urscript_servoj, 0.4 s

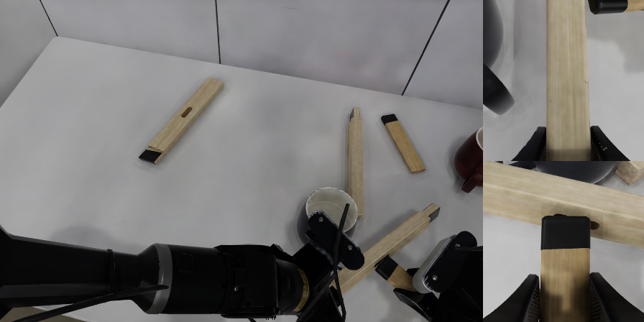R joints -6 71 -32 44 45 -98, 241 -216 75, 33 49 -81, 88 -48 6, 28. L joints -66 105 -71 16 29 -41, 204 -106 66, 29 -45 -84, -66 -74 17, 22. Camera 30 -29 625, 54 14 -83, 25 -97 0
servoj([-0.1048, 1.2326, -0.5644, 0.7715, 0.7919, -1.7124]) # right
rq_move(183) # right
servoj([-1.1523, 1.8297, -1.2376, 0.2772, 0.5064, -0.7143]) # left
rq_move(200) # left

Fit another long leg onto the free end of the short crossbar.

servoj([-0.1120, 1.2780, -0.5523, 0.8023, 0.7607, -1.7703]) # right
rq_move(255) # right
servoj([-1.1560, 1.8276, -1.2346, 0.2789, 0.4944, -0.7018]) # left
rq_move(255) # left
